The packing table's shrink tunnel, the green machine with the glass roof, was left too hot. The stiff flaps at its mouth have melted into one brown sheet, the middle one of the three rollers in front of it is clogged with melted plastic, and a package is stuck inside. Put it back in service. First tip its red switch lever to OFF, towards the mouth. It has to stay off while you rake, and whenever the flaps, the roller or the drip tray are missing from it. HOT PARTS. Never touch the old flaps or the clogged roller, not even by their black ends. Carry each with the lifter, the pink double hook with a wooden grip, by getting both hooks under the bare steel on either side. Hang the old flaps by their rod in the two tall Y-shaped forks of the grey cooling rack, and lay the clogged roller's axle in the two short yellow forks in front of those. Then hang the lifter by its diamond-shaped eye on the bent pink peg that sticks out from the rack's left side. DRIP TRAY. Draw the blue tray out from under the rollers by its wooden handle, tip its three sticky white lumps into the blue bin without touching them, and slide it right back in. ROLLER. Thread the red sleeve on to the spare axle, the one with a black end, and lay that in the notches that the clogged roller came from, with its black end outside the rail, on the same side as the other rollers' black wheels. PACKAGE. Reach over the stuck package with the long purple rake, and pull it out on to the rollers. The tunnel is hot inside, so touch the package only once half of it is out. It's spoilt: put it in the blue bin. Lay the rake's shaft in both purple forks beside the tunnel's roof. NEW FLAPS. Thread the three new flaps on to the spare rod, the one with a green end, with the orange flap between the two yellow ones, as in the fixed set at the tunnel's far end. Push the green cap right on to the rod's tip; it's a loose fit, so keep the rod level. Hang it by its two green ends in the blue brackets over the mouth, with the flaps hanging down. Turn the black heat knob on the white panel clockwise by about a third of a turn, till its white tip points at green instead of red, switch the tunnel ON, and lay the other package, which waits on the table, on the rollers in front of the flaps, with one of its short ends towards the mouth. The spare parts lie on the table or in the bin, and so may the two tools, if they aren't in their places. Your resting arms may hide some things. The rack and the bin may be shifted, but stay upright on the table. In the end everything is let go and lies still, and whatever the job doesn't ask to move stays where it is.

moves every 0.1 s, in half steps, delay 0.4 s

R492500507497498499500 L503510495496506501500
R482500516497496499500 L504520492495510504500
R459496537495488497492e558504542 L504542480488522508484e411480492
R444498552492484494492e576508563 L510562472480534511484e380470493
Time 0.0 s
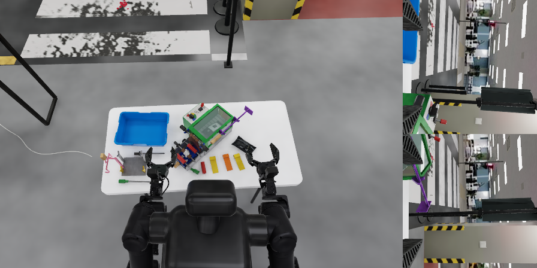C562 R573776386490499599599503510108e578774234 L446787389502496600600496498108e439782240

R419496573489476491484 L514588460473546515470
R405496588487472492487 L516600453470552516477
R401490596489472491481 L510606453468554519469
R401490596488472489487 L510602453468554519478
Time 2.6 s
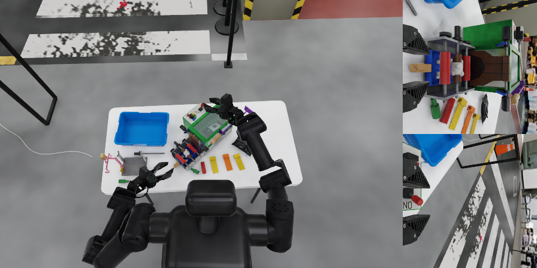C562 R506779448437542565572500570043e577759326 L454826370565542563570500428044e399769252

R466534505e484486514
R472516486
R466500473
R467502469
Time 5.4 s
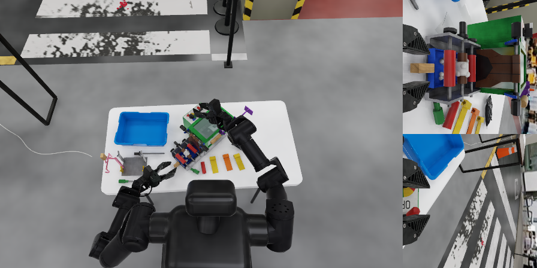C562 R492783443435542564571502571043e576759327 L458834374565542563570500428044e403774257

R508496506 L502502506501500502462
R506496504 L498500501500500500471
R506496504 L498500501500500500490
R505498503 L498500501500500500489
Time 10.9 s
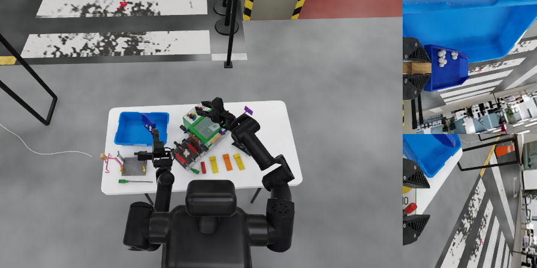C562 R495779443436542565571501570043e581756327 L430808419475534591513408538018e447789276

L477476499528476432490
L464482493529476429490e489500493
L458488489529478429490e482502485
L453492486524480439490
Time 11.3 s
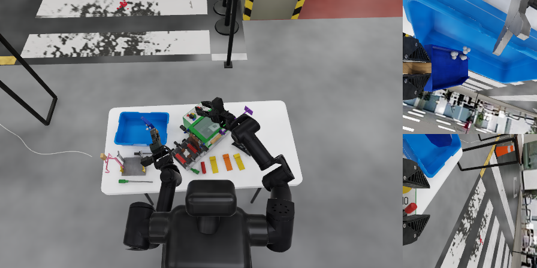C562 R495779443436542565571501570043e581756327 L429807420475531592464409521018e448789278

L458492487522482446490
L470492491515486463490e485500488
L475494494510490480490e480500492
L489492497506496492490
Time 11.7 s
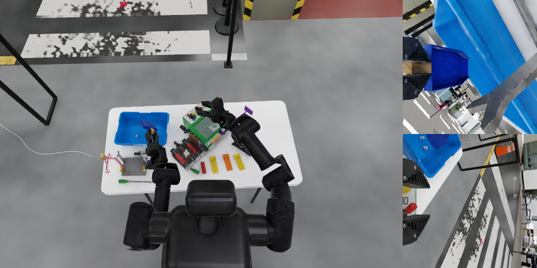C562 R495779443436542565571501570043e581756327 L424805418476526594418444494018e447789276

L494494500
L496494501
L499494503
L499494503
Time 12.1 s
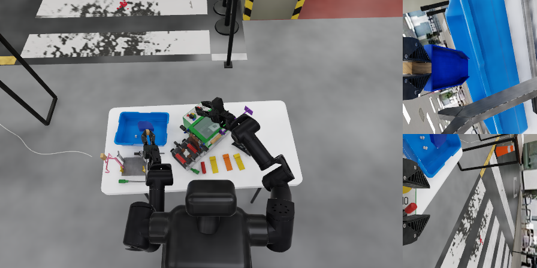C562 R495779443436542565571501570043e581756327 L419805416474523594407467483018e445789274

L499494503
L499494503
L501496502
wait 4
R503502489504494492500 L503498501496502508490
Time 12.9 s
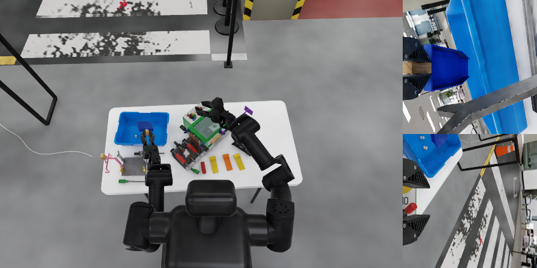C562 R495779443436542565571501570043e581756327 L418805416474522594407467482018e444789274

R506502475508490487500 L508498504495504516490
R513504443517478473500 L520496508490510533490e439496514
R518510414523468463500 L529498511482514548490e420490526
R527518392530460452500 L541496516476520567490
R528518381533456447500 L552494518473524576490
R529516377534454444500 L549502515468528582490
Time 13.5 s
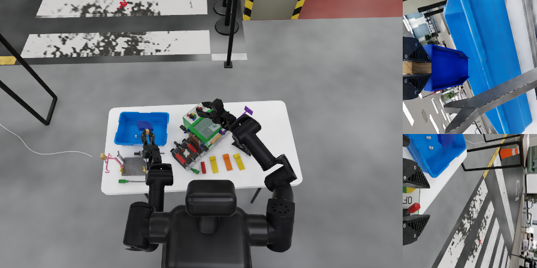C562 R496779439436544563567492574043e586755326 L419804417473523594411458485018e441789275

R529510377534454444500 L542504511469528584490
R529514377532454445500 L529508505469530586490
R529514377533454447500 L526514502469530586490
R526518382533454447500e553458462 L510516499469530586490e441450551
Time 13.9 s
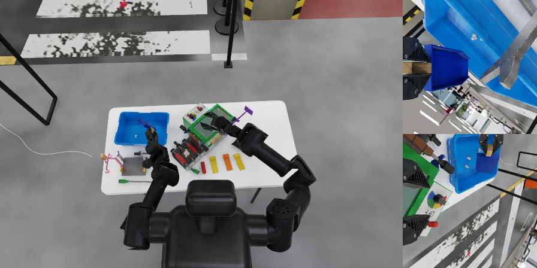C562 R502782419436553556536457582043e603749320 L425803419474527593441420507018e426785284

R525522384533454447500e543466465 L503516497469532586490e445450537
R514536396533454447504 L487520494471532585490
R509548406532456445500 L480520492471532583490
R498568423530456446505 L474518492471534583490
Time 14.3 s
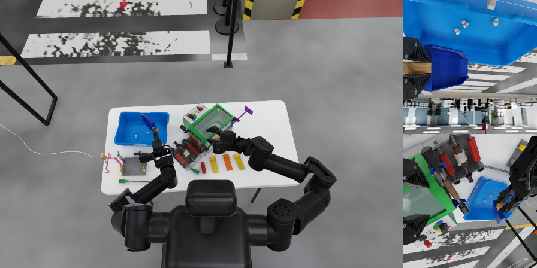C562 R509784395443564551488432572043e618739314 L431805420475532591501406533018e411776298

R487580435531454448500 L471512495471534583490
R478598453531454448500 L466508494473534578490
R474612465530456446500 L470504497475536576490
R472610473528460451500 L475490468483536558490e443436468
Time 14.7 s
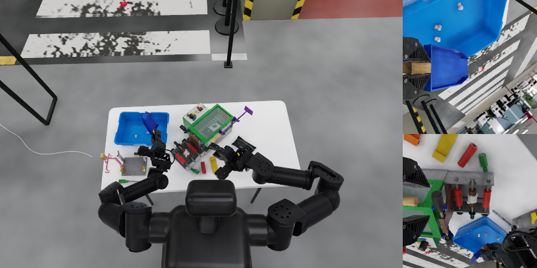C562 R512792377454572552441431542046e622735310 L429809419476537590562435544018e399764303

R471600476525464456500e444548529 L489472442492540539490e438432445
R482570483517474469500e459538516 L506466403495546516490
R487548485509484482500 L515462375497550505490
R494520496506494492500 L520480356498552501490
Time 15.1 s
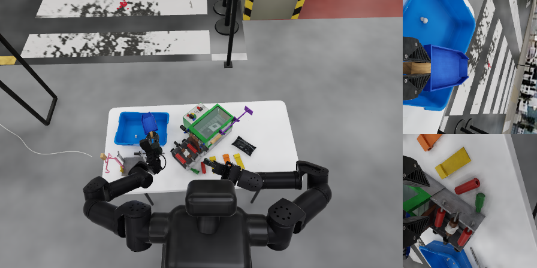C562 R508811369465575556411455504048e616739316 L424812416478541588595488529018e386749301

R496510495 L521498352497552499490
L516520351497552499490
L513532355498554501490
L508568371498554501490
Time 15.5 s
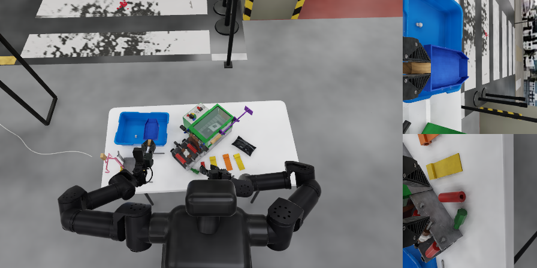C562 R505822367470574560405473485048e608745320 L425805400500541591600501500018e375734289

L503594387498552501490
L501604413499544503490
L497600434499534503490
L496584463501520502490
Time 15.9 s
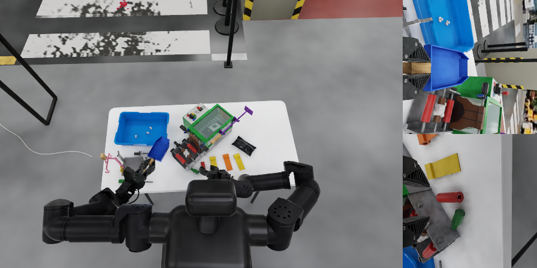C562 R505823366470574560405474484048e607746320 L431808368541541582589500455018e371722277

L497576478499512503490
L497554492
L496540499e515542495
L496518501e510524491
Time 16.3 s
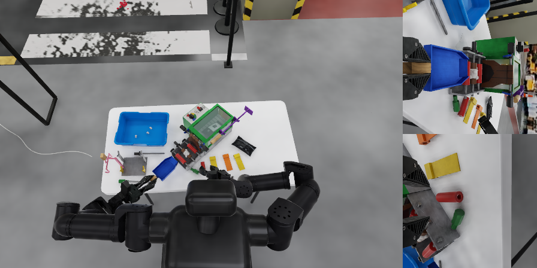C562 R505824366470574560405474484048e607746320 L433827351563542566572500431018e373733280

L496504501
hold
hold
hold
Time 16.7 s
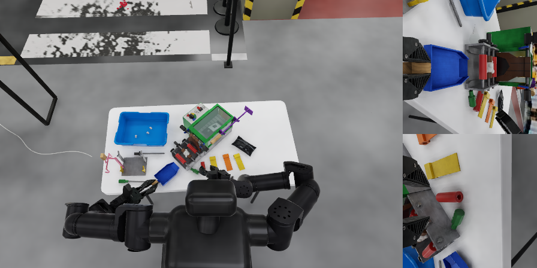C562 R505824366470574560405474484048e607746320 L433837349565543562569500428018e376742281

L509498510501498497490
L518498517
L529498530501500497490
L534496539
L539494542
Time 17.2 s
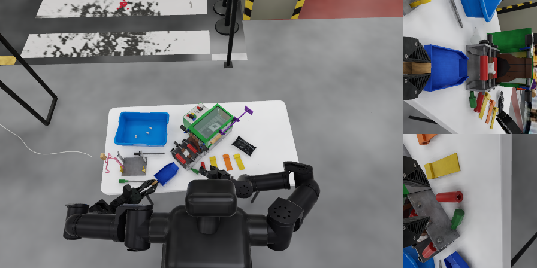C562 R505824366470574560405474484048e607746320 L432838349565543563569500428018e377743281

L538496540
L549494551
L559494558
L566494565
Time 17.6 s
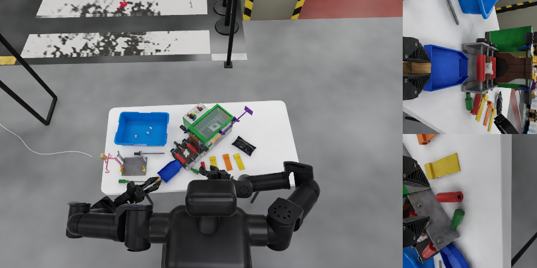C562 R505824366470574560405474484048e607746320 L438838354565542563569500428018e378745283

L566494567
L558494561
L549494551
L534494539
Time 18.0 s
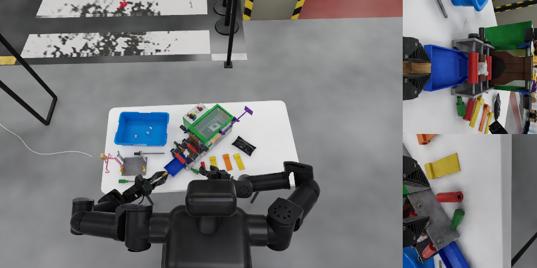C562 R505824366470574560405474484048e607746320 L448839364565542563570500428018e380748286

L528494533
L522496529
L521496525
L512496517502498499524
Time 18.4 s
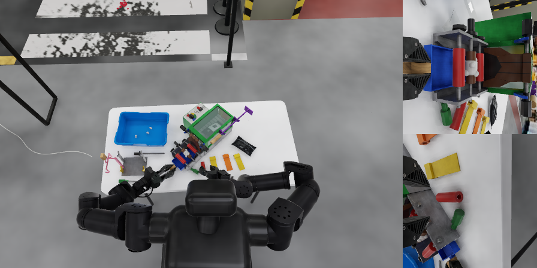C562 R505824366470574560405474484048e607746320 L458839374566542563569500428018e383752291

L503496509502498499524
L499498504502500499521
L499500503500500500509
hold
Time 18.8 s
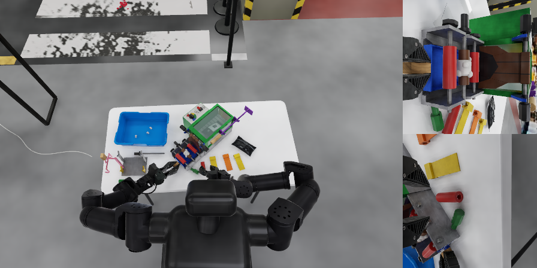C562 R505824366470574560405474484048e607746320 L463838378566542563569500428019e385754294

hold
hold
hold
L491496490
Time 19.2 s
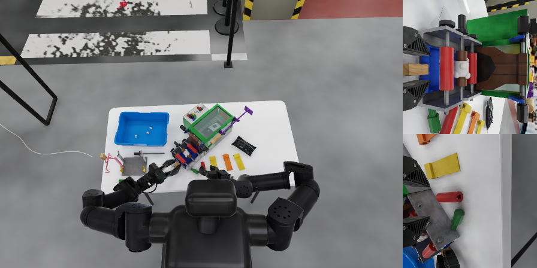C562 R505824366470574560405474484048e607746320 L463838379566541563569500428041e386754294

L482492483
L468468466
L462446454
L451440434498504513500
L451446417496508525500
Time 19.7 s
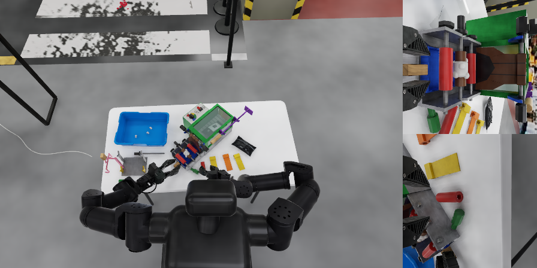C562 R505824366470574560405474484048e607746320 L462837379566541564570500428041e384752293

L438458401494514538500
L430468390492518547500
L403478423490518554494
L386480460491520556494
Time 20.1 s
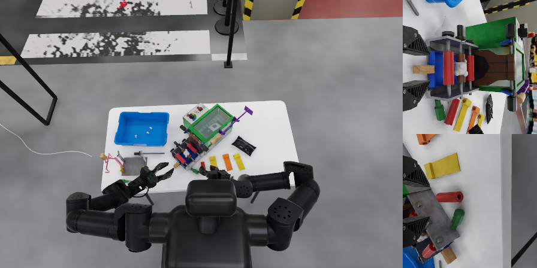C562 R505824366470574560405474484048e607746320 L452827368563546562568504427041e376738286

L375484518495520554493
L373492550494518552500
L388490590494518552495e501502527
L399490609495518554500e500532544
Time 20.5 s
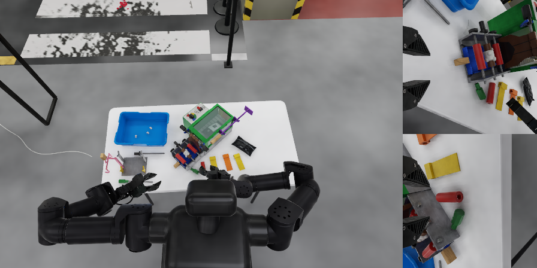C562 R505824366470574560405474484048e607746320 L437824350552567552557519420040e370715275

L433492630496518552500
L452494636495516548500
L475490628498512539500
L478492611498510532500
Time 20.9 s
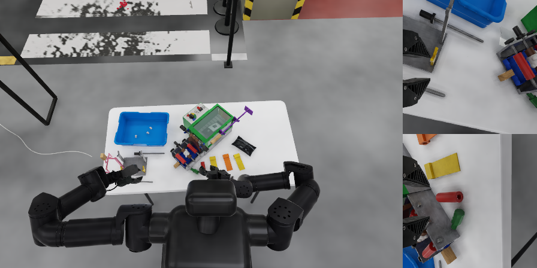C562 R505824366470574560405474484048e607746320 L409823360524588540531532410033e371710276

L487496574499506522500
L491496549500502513500
L492500520500502506500
L497502505
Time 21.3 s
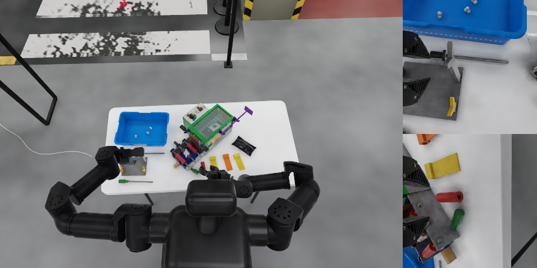C562 R505824366470574560405474484048e607746320 L399822384498594534508535406031e373727289

hold
hold
hold
hold
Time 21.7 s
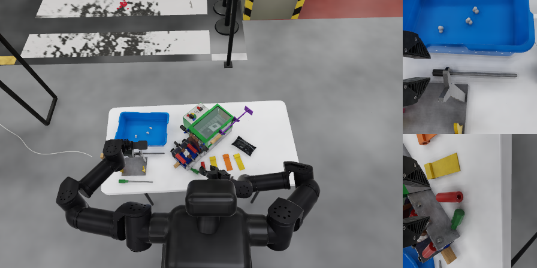C562 R505824366470574560405474484048e607746320 L397821393491593535502535406031e377735295

hold
R499510504 L499516503
R496522508 L497528505
R493548517 L499556509
R489568525 L497578516
R490566527 L496580514
R487554525 L492566513
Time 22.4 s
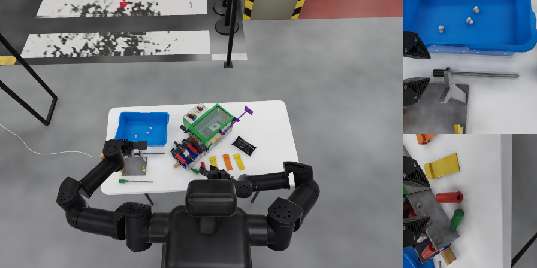C562 R505825367470574560405474484048e607747320 L397823393491593535502535406031e377736296

R489538523 L492546513
R492528520 L495536510
R495514510 L496516508
R497504503 L498506501
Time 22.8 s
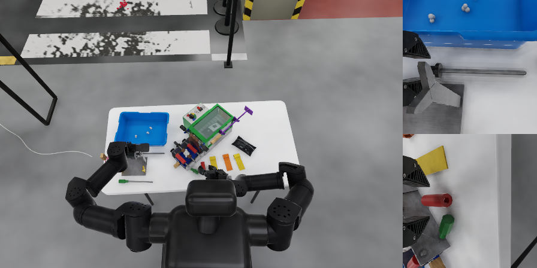C562 R502836371470574560405474484048e602751321 L397837396491593535502535406031e381742299

L499504498
L499504498
L501502497
L501502497
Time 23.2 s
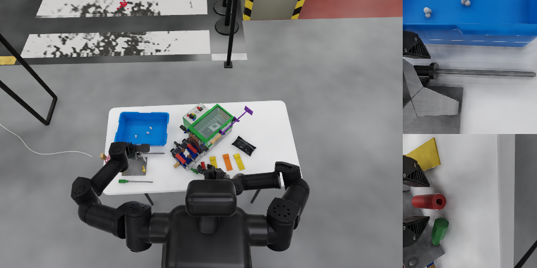C562 R501841374470574560405474484048e598753322 L396842398491593535502535407031e384746302

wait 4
R500500500500500500463 L501502497498498501475
R500500500500500500463 L501502497498498501475
R500500500500500500471 L501500502500500500482
R500500500500500500488 L499496504502500499489
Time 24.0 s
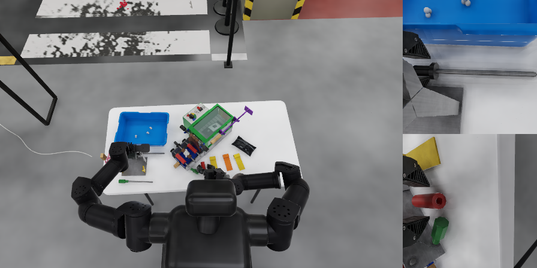C562 R501841374470574560405474484048e598753322 L396842398491593535502535406030e384746302

R500500500500500500488 L499496504502500499489
R500500500500500500488 L499496503502500499489
R500488500 L499484503
R500476500 L499472503
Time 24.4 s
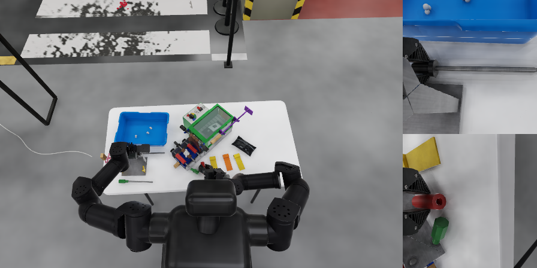C562 R501841374470574560405474484024e598753322 L396843398490594534503534406017e384746302

R501446497502496499490 L499444504
R500426494503494497490 L502420506
R501438464513478489490 L505396509
R500462435521462480490 L508384506
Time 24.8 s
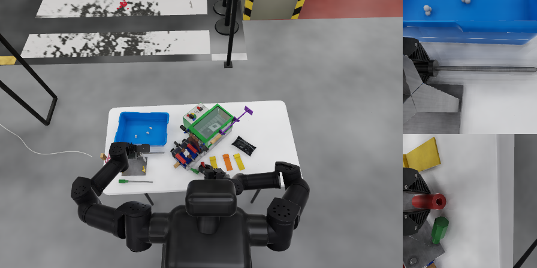C562 R501840374470574560405474484024e599752322 L396842397490594534502534406017e383745301

R515488406522452472490 L518374503500502500490
R521486405528446470490e535476486 L527370499498504501490
R543478414528444470490e550462479 L564396489496508499490
R559470424528444470490 L592424478491512499490
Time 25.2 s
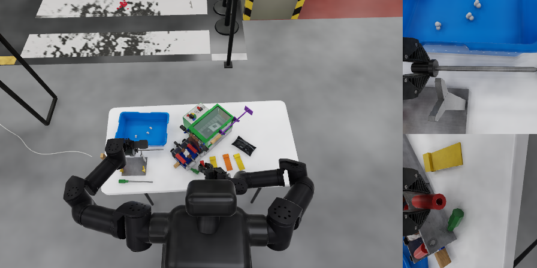C562 R501829369468572561406481472024e603747323 L396826397490594533503533406017e380739299

R573458453530446469490 L617464465487516498490
R578458468527446468490 L623486464487514498490e526536535
R576456513528448470490 L625504459484514497490e534544539
R569458544529448472490 L625510459484516497490
